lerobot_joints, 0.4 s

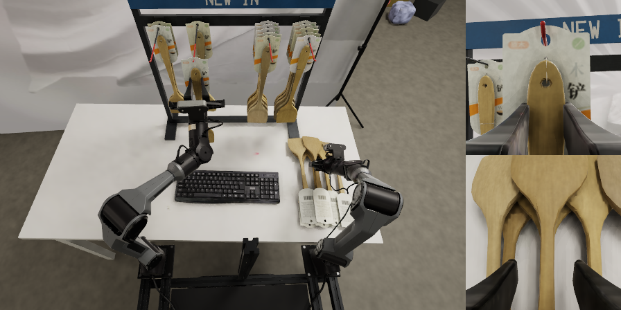R joints -29 101 -45 62 23 -71, 372 -351 70, 55 17 -82, 1 -98 -20, 44. L joints -40 91 -70 -49 -56 53, 434 132 470, 93 6 36, 7 -100 -3, 27. Camera -146 24 1016, 51 0 -86, 0 -100 0
{"right_j1.pos": -29.3, "right_j2.pos": 100.5, "right_j3.pos": -45.2, "right_j4.pos": 61.5, "right_j5.pos": 22.9, "right_j6.pos": -71.0, "right_grip.pos": 44, "left_j1.pos": -40.0, "left_j2.pos": 90.8, "left_j3.pos": -70.0, "left_j4.pos": -49.2, "left_j5.pos": -56.0, "left_j6.pos": 53.2, "left_grip.pos": 27}

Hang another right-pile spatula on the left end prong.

{"right_j1.pos": -28.5, "right_j2.pos": 103.8, "right_j3.pos": -44.3, "right_j4.pos": 70.8, "right_j5.pos": 21.5, "right_j6.pos": -80.7, "right_grip.pos": 44, "left_j1.pos": -39.6, "left_j2.pos": 91.8, "left_j3.pos": -71.1, "left_j4.pos": -49.2, "left_j5.pos": -56.5, "left_j6.pos": 53.0, "left_grip.pos": 0}
